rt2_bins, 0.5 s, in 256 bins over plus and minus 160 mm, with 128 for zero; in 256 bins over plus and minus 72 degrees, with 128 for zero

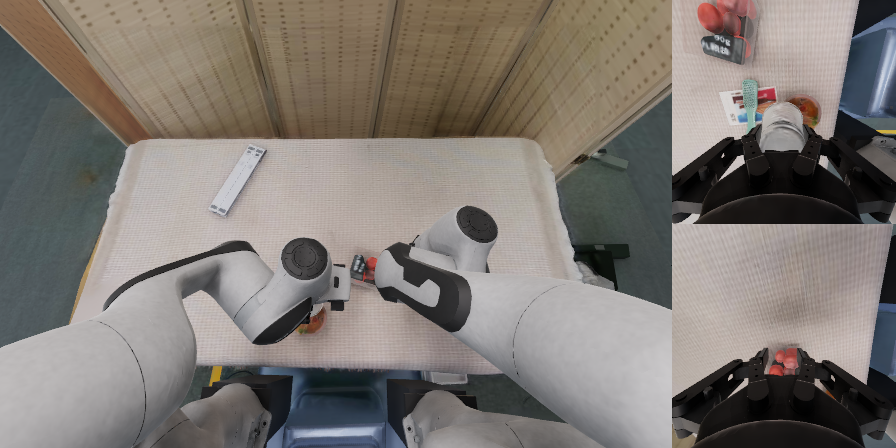R 345 -171 104, 3 15 -99, -97 23 0, 45. L 267 79 115, 0 10 -99, -100 1 1, 62. Camera 132 -14 878, 40 3 -92, 3 -100 -2

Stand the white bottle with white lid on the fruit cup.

0 128 128 128 128 128 128 120 128 128 128 128 128 128 151
